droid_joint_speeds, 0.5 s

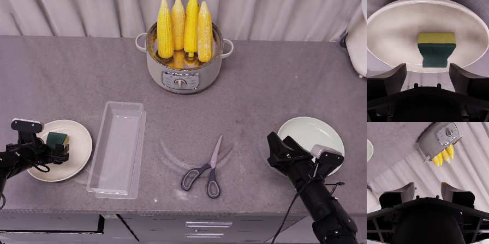R joints -4 61 -29 -55 -26 85, 337 -245 196, 94 27 -19, -12 81 57, 52. L joints 20 90 -53 -41 31 60, 382 358 60, 62 -14 -77, 18 98 -3, 75. Camera 16 -8 856, 49 -1 -87, 0 -100 1

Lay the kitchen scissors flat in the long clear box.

[0.00, 0.00, 0.00, 0.00, 0.00, 0.00, 0.39, 0.00, 0.00, 0.00, 0.00, 0.00, 0.00, 0.12]
